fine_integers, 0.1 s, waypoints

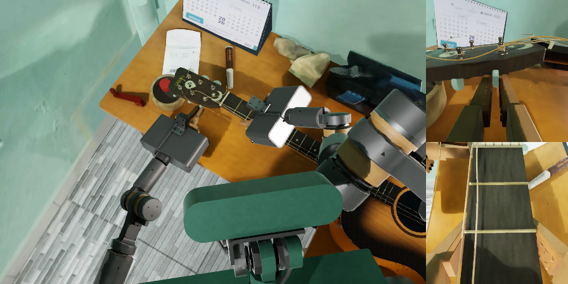R 473 -88 106, 40 46 -80, 75 -66 -1, 43. L 513 36 76, 75 -65 -11, -63 -75 19, 5. Camera 127 55 1089, 28 -4 -96, -15 -99 0
47344,-8847,10578,-25018,-11286,-8406,4328,51276,3561,7558,19202,-5178,15945,541

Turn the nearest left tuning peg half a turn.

47303,-8937,10676,-25002,-11304,-8376,6504,51365,3513,7651,19190,-5151,15943,2030
